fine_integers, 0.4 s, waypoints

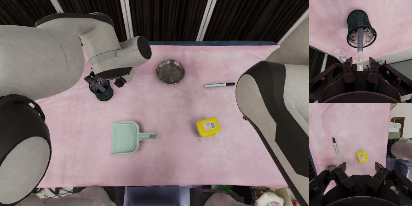R 336 -248 305, 0 2 -100, -100 0 0, 85. L 497 292 154, 10 72 -69, -95 28 15, 50. Camera 112 4 850, 36 3 -93, 5 -100 -1
33558,-24820,30478,-22059,22158,245,8499,49719,29246,15447,-14186,20279,7832,4984

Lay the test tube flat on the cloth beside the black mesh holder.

33558,-24820,30477,-22060,22158,245,8499,50073,30994,13283,-14192,20507,7558,4990
